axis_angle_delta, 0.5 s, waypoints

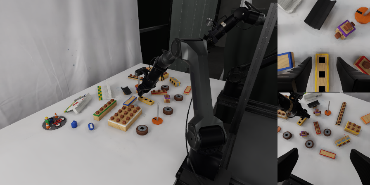R 190 -230 287, 62 27 -74, 40 -92 0, 100. L 407 3 51, 50 -8 -86, -13 -99 2, 49. Camera -47 715 497, 50 -73 -47, -83 -56 0

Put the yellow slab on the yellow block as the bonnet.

right position: 0.0 0.0 0.0
left position: 0.6 0.3 -2.5; rotation: 0.43 0.56 0.71 0.9; gripper: 4.9
